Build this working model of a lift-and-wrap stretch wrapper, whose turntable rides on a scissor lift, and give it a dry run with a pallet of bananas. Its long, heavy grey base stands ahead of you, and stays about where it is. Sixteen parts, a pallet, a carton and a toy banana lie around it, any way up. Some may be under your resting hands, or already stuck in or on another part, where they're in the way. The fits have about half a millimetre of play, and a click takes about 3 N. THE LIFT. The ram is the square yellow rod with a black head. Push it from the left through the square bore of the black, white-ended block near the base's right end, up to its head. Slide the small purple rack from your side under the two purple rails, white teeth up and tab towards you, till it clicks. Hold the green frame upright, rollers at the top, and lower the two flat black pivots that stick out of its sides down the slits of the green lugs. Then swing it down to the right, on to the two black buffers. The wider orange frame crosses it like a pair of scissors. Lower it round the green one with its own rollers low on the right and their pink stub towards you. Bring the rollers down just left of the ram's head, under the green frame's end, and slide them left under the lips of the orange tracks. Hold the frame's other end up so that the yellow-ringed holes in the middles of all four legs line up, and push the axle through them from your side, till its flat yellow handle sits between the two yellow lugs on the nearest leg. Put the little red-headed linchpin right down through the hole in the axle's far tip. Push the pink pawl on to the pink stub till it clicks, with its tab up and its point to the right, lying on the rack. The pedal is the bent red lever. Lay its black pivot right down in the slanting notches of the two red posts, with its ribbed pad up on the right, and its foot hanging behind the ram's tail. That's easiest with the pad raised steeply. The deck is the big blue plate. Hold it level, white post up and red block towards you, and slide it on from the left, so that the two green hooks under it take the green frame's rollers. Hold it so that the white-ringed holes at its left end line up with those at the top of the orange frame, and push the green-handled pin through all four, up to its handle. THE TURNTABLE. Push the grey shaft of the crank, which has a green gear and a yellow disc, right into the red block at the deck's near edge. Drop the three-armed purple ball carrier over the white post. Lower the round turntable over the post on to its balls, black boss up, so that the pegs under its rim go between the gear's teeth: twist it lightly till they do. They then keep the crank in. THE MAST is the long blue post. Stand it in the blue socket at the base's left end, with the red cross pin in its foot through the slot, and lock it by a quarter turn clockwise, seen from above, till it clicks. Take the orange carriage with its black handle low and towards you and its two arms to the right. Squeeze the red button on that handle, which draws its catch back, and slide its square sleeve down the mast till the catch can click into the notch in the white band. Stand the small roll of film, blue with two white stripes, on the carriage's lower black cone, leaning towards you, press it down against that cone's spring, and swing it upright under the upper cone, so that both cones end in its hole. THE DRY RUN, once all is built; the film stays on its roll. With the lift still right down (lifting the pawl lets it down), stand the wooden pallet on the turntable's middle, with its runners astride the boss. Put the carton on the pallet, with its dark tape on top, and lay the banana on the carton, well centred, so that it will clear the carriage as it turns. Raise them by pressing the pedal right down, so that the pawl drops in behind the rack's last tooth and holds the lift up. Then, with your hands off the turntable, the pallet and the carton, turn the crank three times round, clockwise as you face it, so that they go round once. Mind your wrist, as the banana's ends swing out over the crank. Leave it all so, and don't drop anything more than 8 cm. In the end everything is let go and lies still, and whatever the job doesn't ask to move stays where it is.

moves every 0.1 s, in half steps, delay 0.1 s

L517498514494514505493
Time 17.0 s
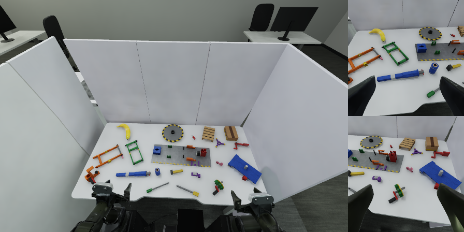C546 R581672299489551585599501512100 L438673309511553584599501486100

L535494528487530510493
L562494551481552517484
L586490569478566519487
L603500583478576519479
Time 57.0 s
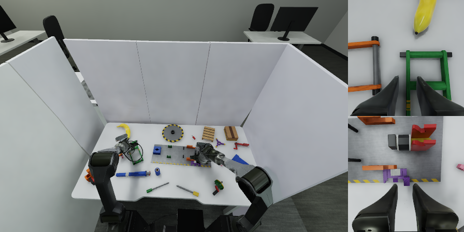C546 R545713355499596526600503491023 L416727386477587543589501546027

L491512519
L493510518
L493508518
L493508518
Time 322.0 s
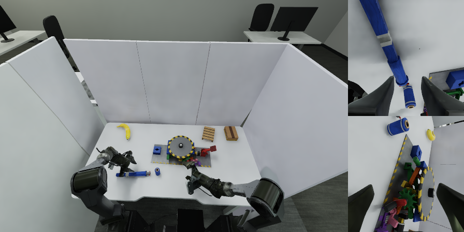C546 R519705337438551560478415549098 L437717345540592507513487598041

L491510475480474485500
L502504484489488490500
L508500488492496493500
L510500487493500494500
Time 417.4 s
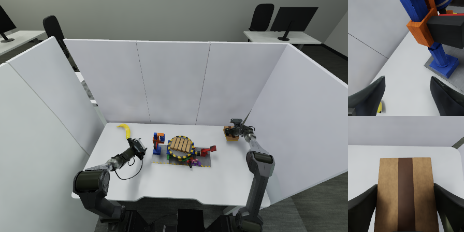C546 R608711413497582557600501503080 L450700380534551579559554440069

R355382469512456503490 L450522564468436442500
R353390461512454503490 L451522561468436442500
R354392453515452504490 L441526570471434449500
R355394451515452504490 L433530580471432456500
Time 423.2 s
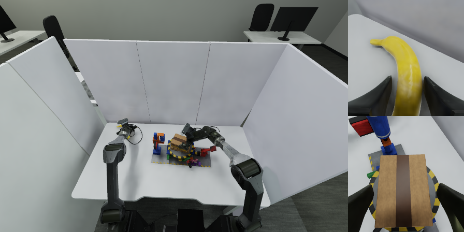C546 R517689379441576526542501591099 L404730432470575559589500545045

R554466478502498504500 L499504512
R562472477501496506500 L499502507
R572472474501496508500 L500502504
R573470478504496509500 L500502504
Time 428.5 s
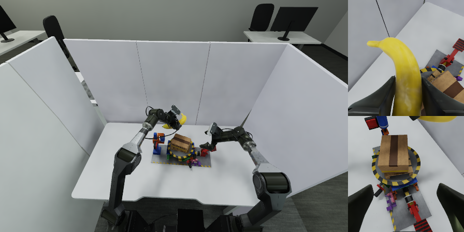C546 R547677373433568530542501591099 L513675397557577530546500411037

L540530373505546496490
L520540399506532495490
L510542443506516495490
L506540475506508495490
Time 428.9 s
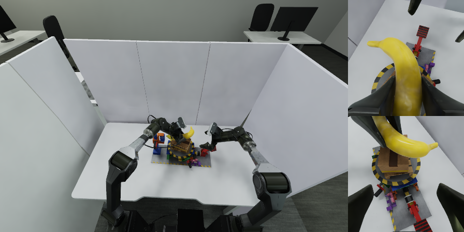C546 R547677373433568530542501591099 L519682376563577513522499402037

L506520495506502495490
L506502499506500495490
L507490501505500496490
L504488500
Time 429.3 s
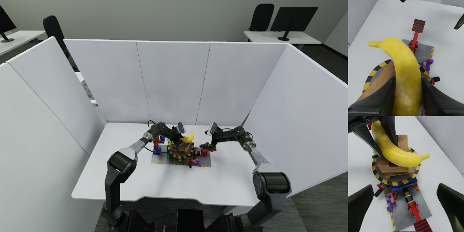C546 R547677373433568530542501591099 L519687374564576513519500402037

L506486499
L506486499
L504488500
L504490500
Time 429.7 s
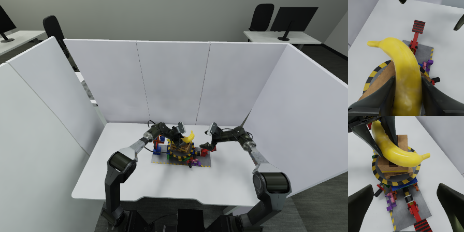C546 R547677373433568530542501591099 L519686374564575513519500402037

L502494499
hold
hold
hold
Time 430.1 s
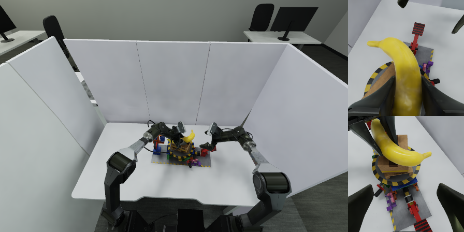C546 R547677373433568530542501591099 L519685374565575514520501402037

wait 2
L497508499
L497514497
L494516496501500497490
L495514498
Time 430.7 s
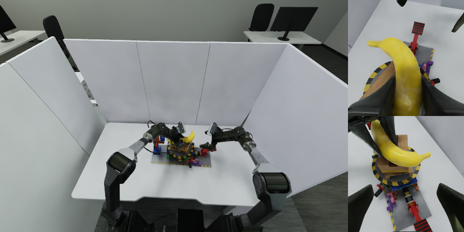C546 R547677373433568530542501591099 L519686374565575514519501402037

L496512500
L495512502
L494510505
L494506505
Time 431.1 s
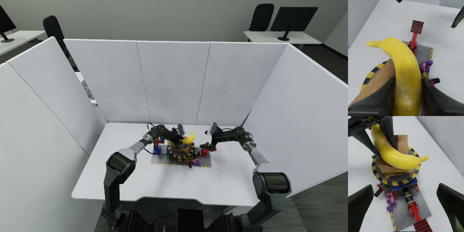C546 R547677373433568530542501591099 L519689373566574514519501402037

L495504504
L495504502
L495504502
L495504502
L496504502
L496502502
L496502502
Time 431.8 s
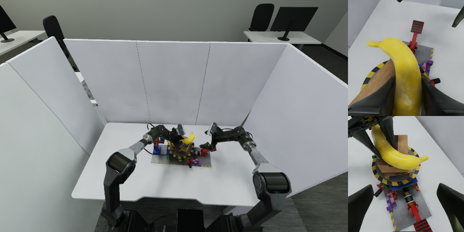C546 R547677373433568530542501591099 L519688373566573514519502402037

hold
hold
hold
hold
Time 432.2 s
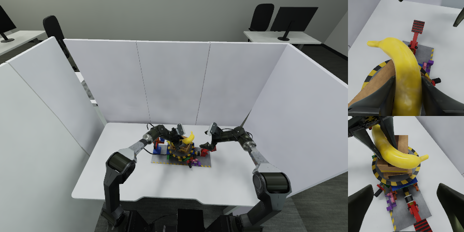C546 R547677373433568530542501591099 L519688373566574514519502402037

hold
L501502497498500501520
L501502497498500501520
L501502497500500500515
hold
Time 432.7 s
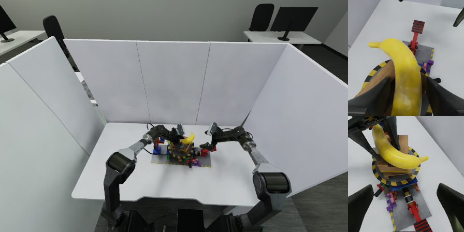C546 R547677373433568530542501591099 L519688373566574514519502402055

hold
hold
hold
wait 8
R503512497488506497489 L488476499500500500505
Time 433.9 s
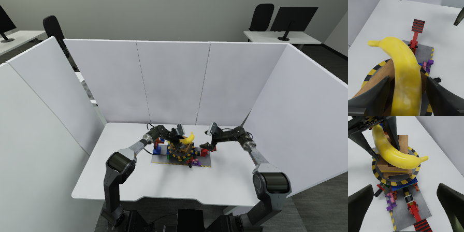C546 R547677373433568530542501591099 L519689373566574514520501402055

R506524495475514494489 L476454495500500500505
R516540493459528487474 L465436490498500501505
R522552490450538481479 L455426487
R529560491446546478470 L427426484499490494500
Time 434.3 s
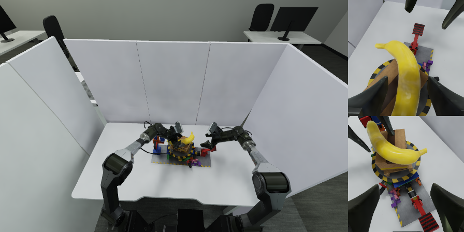C546 R548679372438573528551511585074 L515682373567573516521502402061

R536560493447552475479 L403428480500480489500
R542556496453556473470 L382434472502470484500
R544552500456558471480 L374436462502468479500
R548546505463562471471 L372444450505464478500
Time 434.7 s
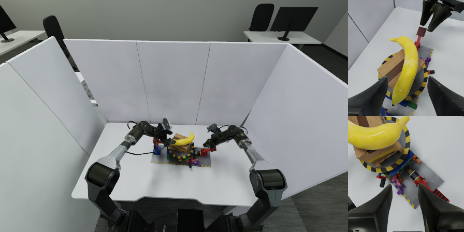C546 R553687371455587521575524562035 L499669370568569524533501405061

R550542508467566471480 L375448440509460476500
R554536513475570469487 L380464427513456475500
R556530517479572468500 L385476420515452476500
R552528518486566469500 L410490431514458478500
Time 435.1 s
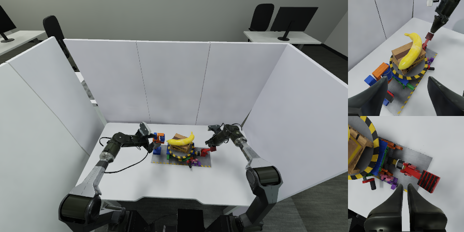C546 R560692371476595518595519526005 L477661359568558544554500416061

R550528519490560472500 L433498442512464484500
R535540515488540479500 L465500470507480490500
R520550511486522484500 L484500488504490494500
R510540507489508490500 L496500500
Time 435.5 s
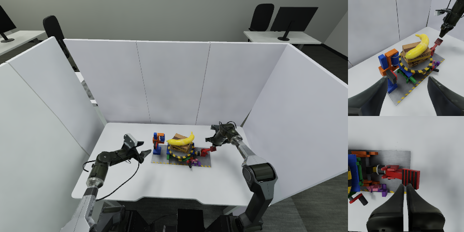C546 R567696373493599516600507495004 L467660350563550560569501427061

R506526504495502494500
R503512503
R504506505
R505506502
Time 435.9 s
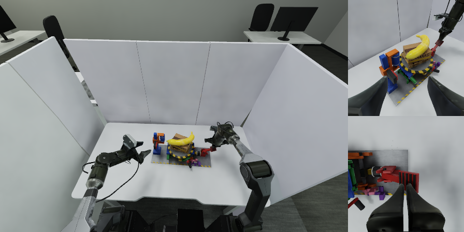C546 R567700374496599513600506492004 L466660350563548561569501428061

R504506500
R503506501
R501506502
R500504500
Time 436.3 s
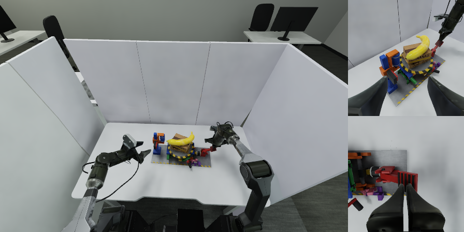C546 R567700374497599513600504493004 L466660350563548561570501428061

hold
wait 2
R501506502497500499500
R503512503496502500500
R503516503496502500500
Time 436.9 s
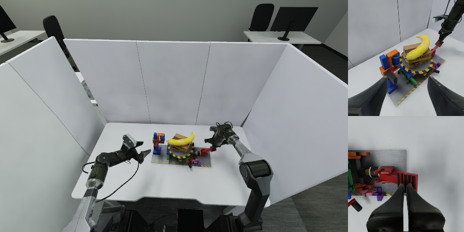C546 R567701374497599512600503493004 L466660350563548561570501428061

R506518504496504500500
R508514503496502500500
R510510502
R511512500496502500500
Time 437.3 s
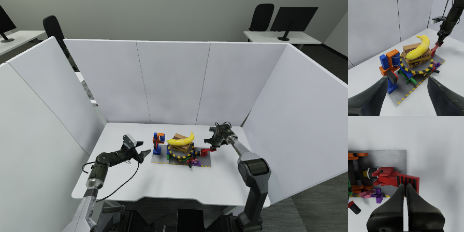C546 R567703374498599510600503492004 L466660350563548561570500428061

R513514499493502499500
R514516498493502499500
R516520497493502499500
R519522498493502499500
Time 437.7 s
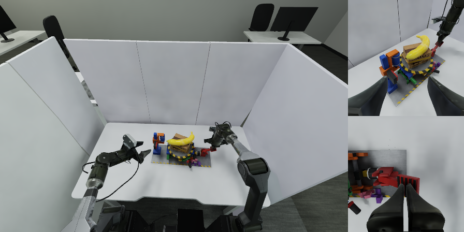C546 R567703375498600509600503492004 L466660350563548561570500428061

R521524497493502499500
R523528496493502499500
R523530496493502499500
R524534496490502498500
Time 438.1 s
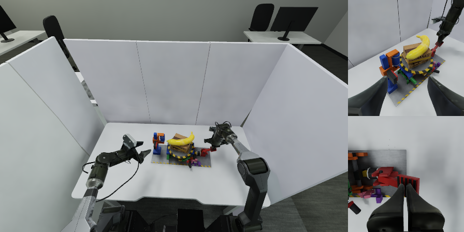C546 R567704375498600509600503492003 L466660350563548561570500428061

R526538495490502498500
R528540494488502497500
R530544493488502497500
R532546492488502497500
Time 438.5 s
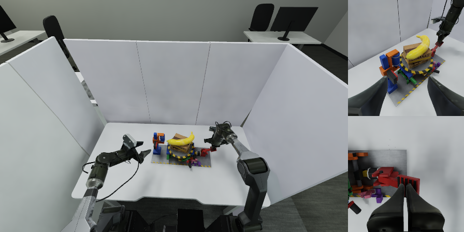C546 R567704375497600508600503492003 L466660350563548561570500428061

R532550492488502497500
R533552492487502495500
R533556492487502495500
R534558489487504495500
